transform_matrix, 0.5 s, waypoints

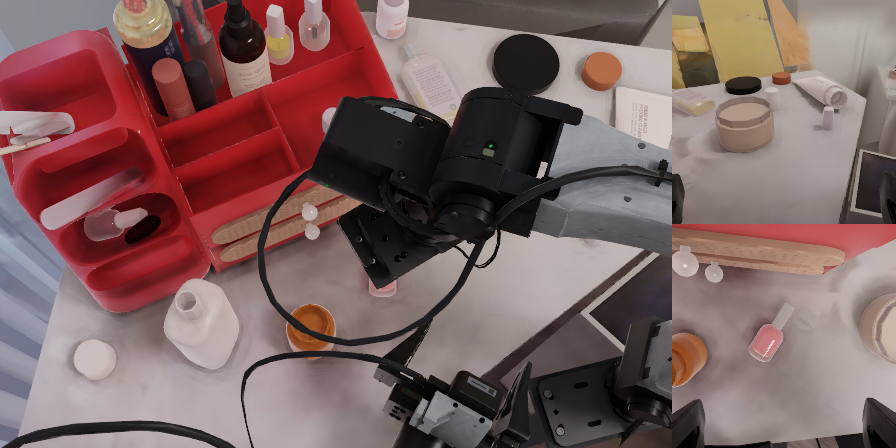R 182 -96 169, 25 4 -97, 30 -95 4, 80. L 69 -137 96, 74 -67 -6, -67 -74 -1, 98. Camera -39 24 829, 34 -8 -94, -23 -97 0
right matrix: 0.920 0.304 0.247 0.182 0.304 -0.952 0.041 -0.096 0.248 0.037 -0.968 0.169; gripper: 0.080
left matrix: 0.035 -0.669 0.742 0.069 -0.052 -0.743 -0.668 -0.137 0.998 -0.015 -0.061 0.096; gripper: 0.098

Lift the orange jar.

right matrix: 0.901 0.336 0.276 0.152 0.335 -0.941 0.051 -0.044 0.277 0.046 -0.960 0.136; gripper: 0.078
left matrix: 0.003 -0.729 0.684 0.033 -0.033 -0.684 -0.729 -0.140 0.999 -0.020 -0.026 0.070
